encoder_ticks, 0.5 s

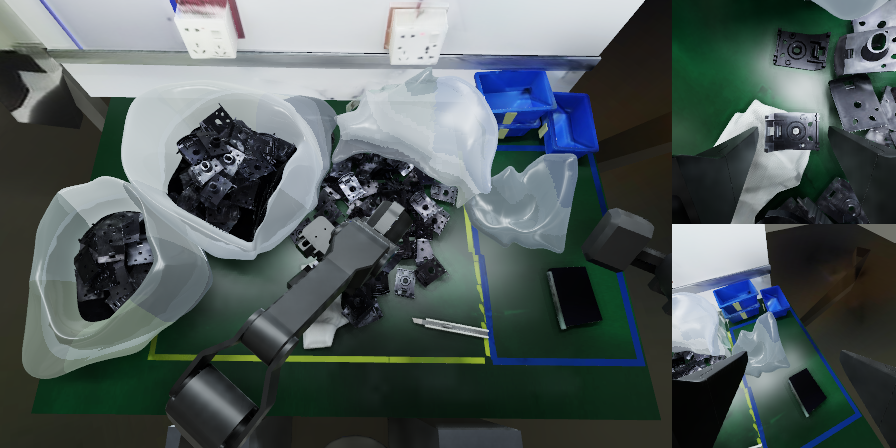R joints -25 69 79 -49 -1 0, 312 -374 302, 70 -31 -64, -41 -91 -1, 86. L joints -38 121 88 -55 -22 -81, 353 31 24, 25 27 -93, 68 -73 -3, 64. Camera 153 15 761, 35 0 -94, 1 -100 0
1764,2839,2946,1486,2037,2044,86,1613,3426,3046,1423,1803,1130,64

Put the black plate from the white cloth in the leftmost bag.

1764,2839,2946,1486,2037,2044,86,1613,3435,3031,1446,1803,1131,64
